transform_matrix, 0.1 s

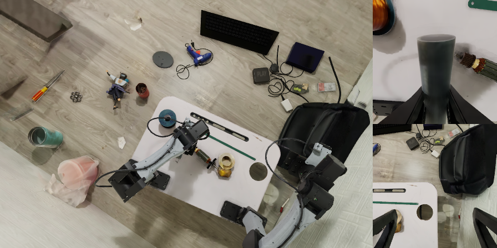R 283 -275 566, 47 0 -88, -2 -100 -1, 97. L 174 135 341, -5 3 -100, 4 -100 -4, 27. Camera 112 92 1595, 12 5 -99, 40 -92 0
right matrix: 0.880 -0.017 0.475 0.283 -0.018 -1.000 -0.002 -0.275 0.475 -0.007 -0.880 0.566; gripper: 0.097
left matrix: 0.998 0.042 -0.054 0.174 0.044 -0.999 0.033 0.135 -0.052 -0.035 -0.998 0.341; gripper: 0.027

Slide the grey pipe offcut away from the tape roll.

right matrix: 0.880 -0.016 0.475 0.283 -0.018 -1.000 -0.001 -0.275 0.475 -0.008 -0.880 0.566; gripper: 0.098
left matrix: 0.930 0.368 -0.007 0.147 0.368 -0.930 0.008 0.098 -0.004 -0.010 -1.000 0.346; gripper: 0.000
